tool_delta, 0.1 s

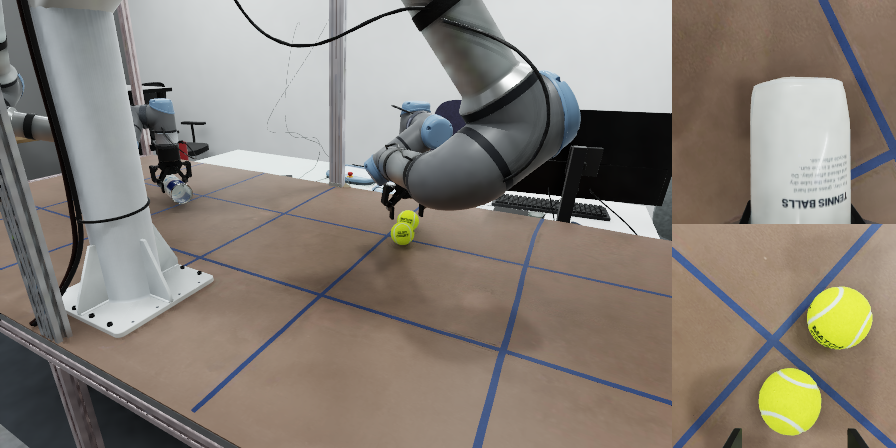R 206 432 1102, 0 100 0, 97 0 22, 87. L -604 464 1460, -1 100 0, 81 0 58, 73. Camera 520, 0 38 93, 100 -1 0

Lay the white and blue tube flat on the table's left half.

R503500504 L500500500500500500460
